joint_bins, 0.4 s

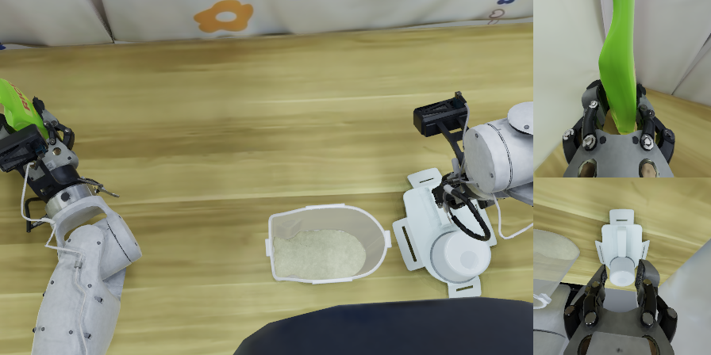R joints 16 -33 -35 -110 15 38 57, 343 -262 118, 0 0 -100, 21 -98 0, 51. L joints 81 -74 -72 -77 62 40 19, 520 378 132, 89 46 0, 46 -89 -6, 41. Camera 186 35 1033, 22 -2 -97, -8 -100 0

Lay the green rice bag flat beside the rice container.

128 128 128 128 128 128 128 109 147 152 142 96 178 137 78 0
